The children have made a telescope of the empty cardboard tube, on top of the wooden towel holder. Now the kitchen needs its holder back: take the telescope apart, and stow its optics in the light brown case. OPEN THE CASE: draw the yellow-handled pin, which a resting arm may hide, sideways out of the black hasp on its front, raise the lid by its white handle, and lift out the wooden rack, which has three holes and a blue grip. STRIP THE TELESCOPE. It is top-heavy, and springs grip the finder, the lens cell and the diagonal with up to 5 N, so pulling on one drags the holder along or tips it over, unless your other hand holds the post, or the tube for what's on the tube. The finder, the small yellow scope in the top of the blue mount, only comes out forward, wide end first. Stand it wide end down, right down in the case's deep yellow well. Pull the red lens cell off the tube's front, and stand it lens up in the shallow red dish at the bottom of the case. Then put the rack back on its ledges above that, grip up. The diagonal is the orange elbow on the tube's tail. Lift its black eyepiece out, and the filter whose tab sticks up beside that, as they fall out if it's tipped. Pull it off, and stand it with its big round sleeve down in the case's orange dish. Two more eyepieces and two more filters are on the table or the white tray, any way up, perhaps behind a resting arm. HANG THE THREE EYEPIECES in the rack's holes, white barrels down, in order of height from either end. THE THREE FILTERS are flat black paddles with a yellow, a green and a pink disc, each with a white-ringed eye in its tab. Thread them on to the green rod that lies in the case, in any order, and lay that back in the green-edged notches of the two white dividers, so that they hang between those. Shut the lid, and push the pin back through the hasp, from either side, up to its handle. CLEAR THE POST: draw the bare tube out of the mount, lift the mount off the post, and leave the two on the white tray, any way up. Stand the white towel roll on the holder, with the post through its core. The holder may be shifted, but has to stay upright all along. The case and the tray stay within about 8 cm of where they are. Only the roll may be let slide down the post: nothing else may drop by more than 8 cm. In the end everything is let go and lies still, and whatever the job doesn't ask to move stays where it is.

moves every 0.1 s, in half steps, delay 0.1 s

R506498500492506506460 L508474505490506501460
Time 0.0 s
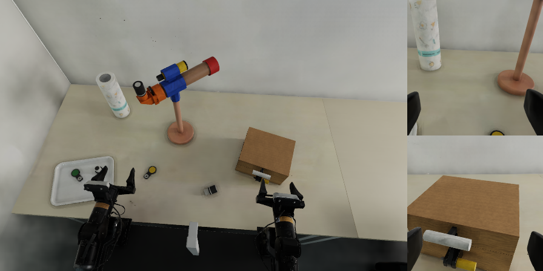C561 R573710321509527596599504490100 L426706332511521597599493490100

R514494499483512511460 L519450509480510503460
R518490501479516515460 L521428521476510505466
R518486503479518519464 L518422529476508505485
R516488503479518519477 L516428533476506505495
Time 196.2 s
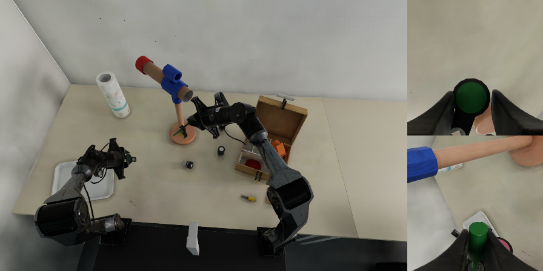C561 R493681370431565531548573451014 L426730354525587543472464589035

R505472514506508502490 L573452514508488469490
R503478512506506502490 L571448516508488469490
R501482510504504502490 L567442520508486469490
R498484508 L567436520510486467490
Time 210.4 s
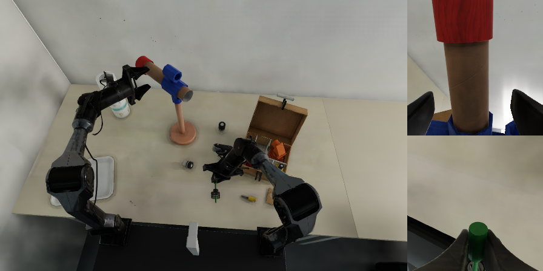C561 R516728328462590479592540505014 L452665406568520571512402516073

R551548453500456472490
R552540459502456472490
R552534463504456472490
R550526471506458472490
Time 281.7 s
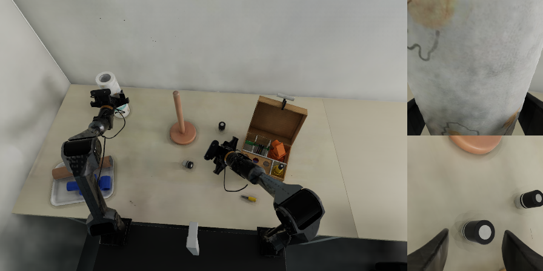C561 R520729362474577557549459577050 L397719432488533593599499513081

R445534511506490532500
R446532505504490534500 L500474498
R444534499502490538500 L500448498
R443532487496488540500 L514426501500502500490
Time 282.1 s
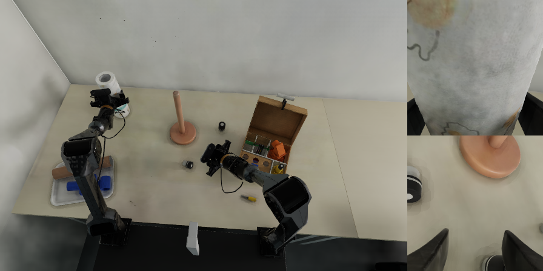C561 R511737362457571556550468580050 L396719432487535593599499514081

R446526477494486538500 L530404506506506502490
R456518477492488533500 L539398512510508501490
R462514472490488529500 L551400511510510503490
R466510466486488527500 L557404509510512503490
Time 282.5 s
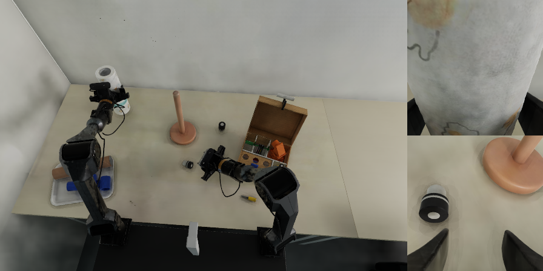C561 R503743359441563550550480584050 L400709432489536593599500511081

R466510462484488525500 L561408506508512503490
R472508466485490521500 L562404504510512503490
R478506469487490517500 L564404500510512503490
R482504473489492515500 L564404498510512503490
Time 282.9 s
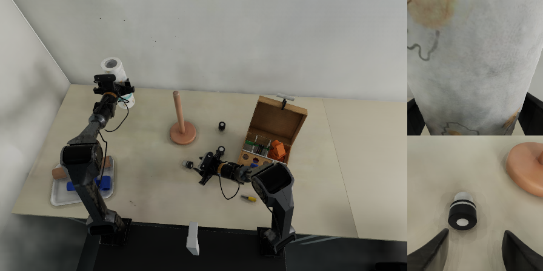C561 R498746353431559541547493588050 L410699434495535594600501505081

R489500481493494510500 L562404494510512503490
R495498490494496506500 L562402490510510503490
R498496496 L559404488510510503490
R498496500 L559404484510510503490
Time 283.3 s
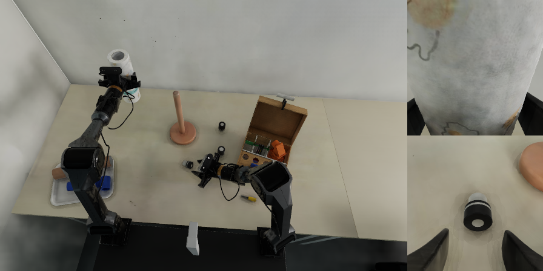C561 R496746350427558537545499589050 L420688433500533594600504499081

R498494500 L559402482510512501490
R498494502 L559404478510512501490
R498494502 L557404474510512503490
R498494502 L556404470510512501490
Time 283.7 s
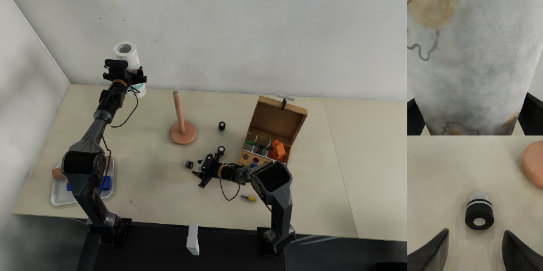C561 R496746350427558536544500590050 L430677431505532595600505493081

R498496502 L554406471510510501490
R498496502 L554404467510510501490
R498496504 L554404463512510499490
R498498502 L550406459512510501490
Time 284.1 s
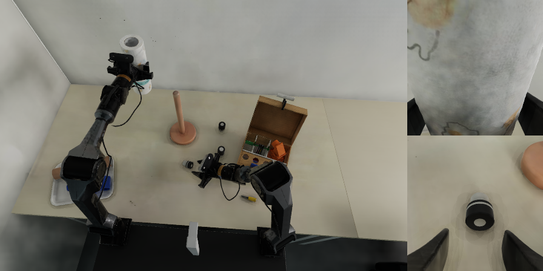C561 R496746350426557536544500590050 L439666427511530595599506487081

L547406457512510499490
L545406453510510499490
L543408451510510501490
L541408447510510501490
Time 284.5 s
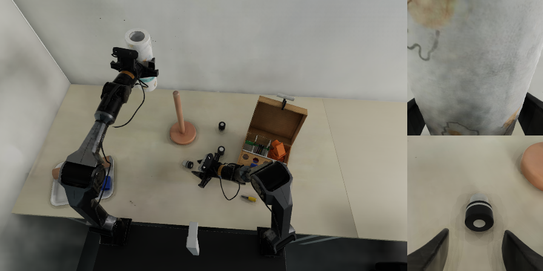C561 R496746350426557536544500590050 L447655421516528595598507481081

L541408445510508499490
L539412444510508499490
L544418441508510498490
L548424441506512496490
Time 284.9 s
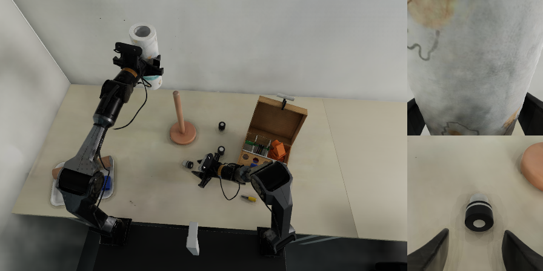C561 R496746350426557536544500590050 L455645414521527594597508476081

L551430443506514496490
L557446450502516494490
L560460458500518494490
L556470464498516494490
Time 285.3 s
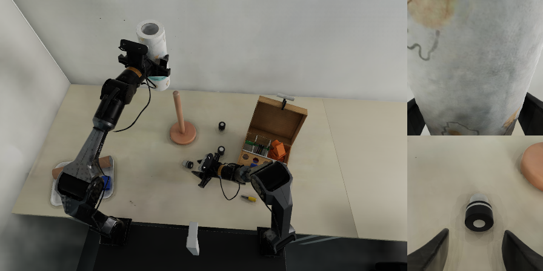C561 R496746350426557536544500590050 L464638406529528592595506468081

L548478471498514494490
L537484480498510494490
L529488486500508496490
L525488488500508496490
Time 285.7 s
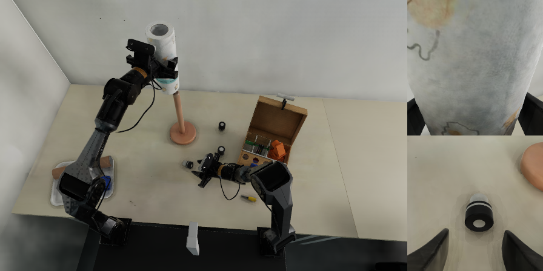C561 R496746350426557536544500590050 L472636402536530588592502461081

L521486489502508498490
L519486489502506498490
L519486491502506498490
L519486491502506496490
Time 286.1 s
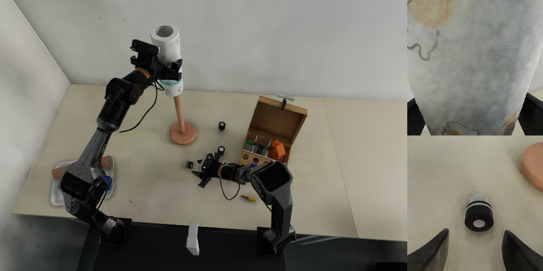C561 R496746350426557536544500590050 L476636401540531586591501458081

L517486491502506496490
L512486493
L506484496
L502484498
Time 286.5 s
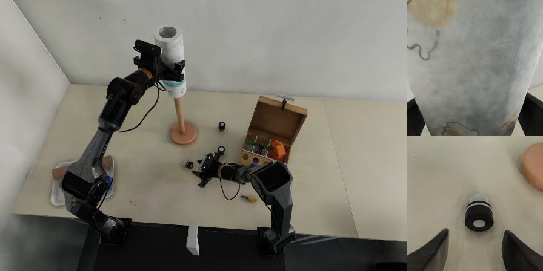C561 R496746350426557536544500590050 L478636400542532585590500456081

L502484498
L502486498
L502486498
L502486498
L500488498
L500490500
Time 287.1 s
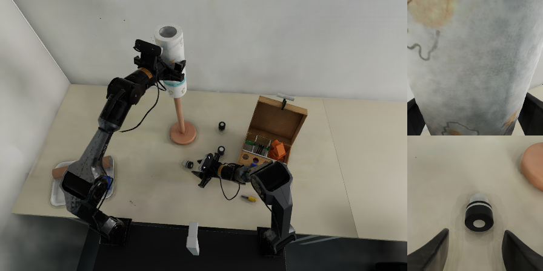C561 R496746350426557536544500590050 L478636399542532585589500455081

L500492500
L500492500
L500494498
L500496500
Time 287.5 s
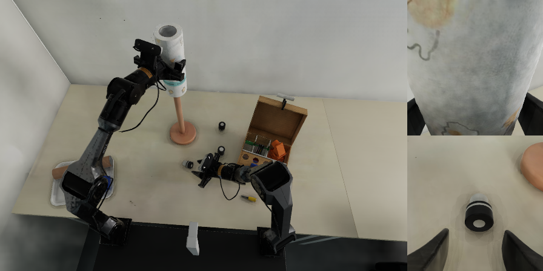C561 R496746350426557536544500590050 L478635399543531585589500455081

hold
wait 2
R496500504497500490500 L498512494
R493500508493500482500 L497524488
R489502511486500473500 L497536490
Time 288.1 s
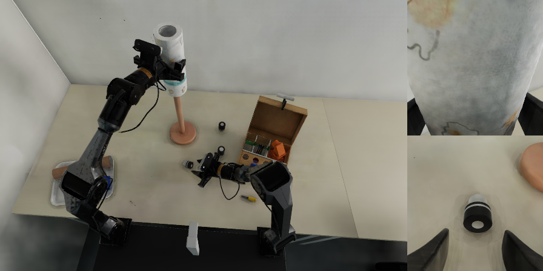C561 R496746351428559536545500590050 L478635399543530585589500455081

R487504511484500465500 L500542494
R481520513486500469500 L500548500
R475532518491502477500 L500552500
R481536515495502486500 L498566500
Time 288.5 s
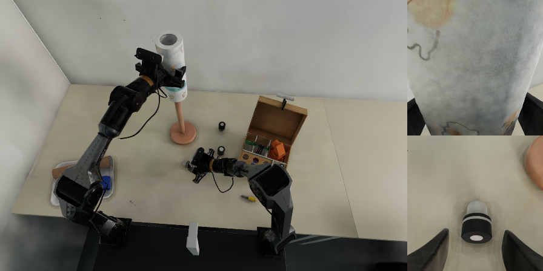C561 R491746354436571531544500590050 L478642398543530585589500455081

R487536511497502490500 L498578500
R494530506500500494500 L498578502
R498520506 L500580502
R502512504 L500582500
